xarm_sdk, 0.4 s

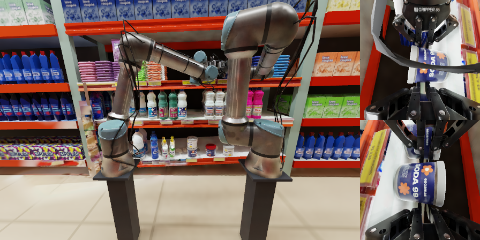R 611 -269 389, 94 28 -21, 21 5 98, 16. L 584 -155 392, 95 -25 -18, -20 -6 -98, 15. Camera -559 14 277, 97 4 -25, 4 -100 -2
right.set_servo_cartesian([611.2, -268.9, 389.4, 102.3, -0.5, 106.6])
right.set_gripper_position(153)
left.set_servo_cartesian([584.1, -154.8, 392.3, -100.4, -6.1, -103.4])
left.set_gripper_position(144)

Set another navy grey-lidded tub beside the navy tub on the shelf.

right.set_servo_cartesian([599.0, -276.8, 390.0, 102.4, -0.6, 107.1])
right.set_gripper_position(146)
left.set_servo_cartesian([568.9, -153.1, 391.1, -100.6, -5.9, -103.8])
left.set_gripper_position(150)
